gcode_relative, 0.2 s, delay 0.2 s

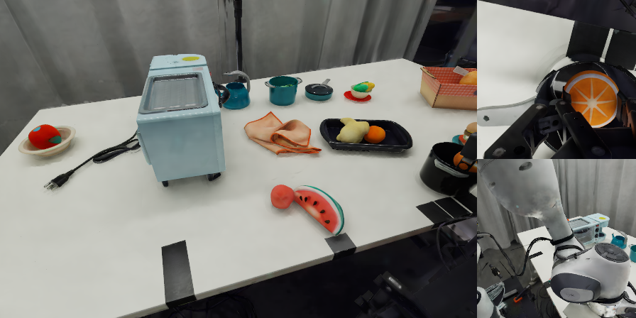R 314 -244 81, -1 1 -100, -7 100 1, 44. Camera 150 376 442, 72 -29 -63, -40 -91 -4

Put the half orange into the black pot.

G91 G1 X-0.1 Y0.1 Z-4.4 A0.0 B0.0 C0.0 S4.5
